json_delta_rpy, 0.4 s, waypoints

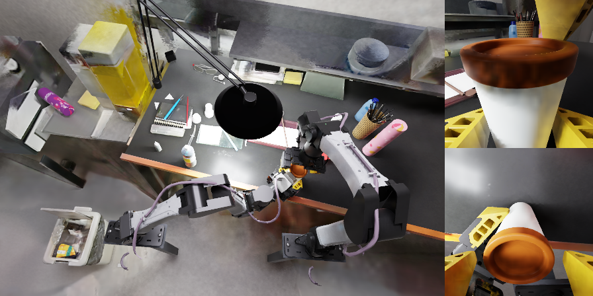R 249 -251 119, -2 2 -100, -9 -100 -2, 84. L 244 -248 51, 65 -76 -2, -76 -65 0, 54. Camera -99 -1 908, 46 3 -89, 7 -100 0

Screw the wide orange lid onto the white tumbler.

{"right": {"position": {"x": -3.3, "y": -0.4, "z": -5.0}, "rotation": {"roll": 0.3, "pitch": 0.3, "yaw": -0.4}, "grip": 0.55}, "left": {"position": {"x": -0.1, "y": 0.0, "z": 0.1}, "rotation": {"roll": 0.0, "pitch": 0.0, "yaw": -0.1}, "grip": 0.46}}
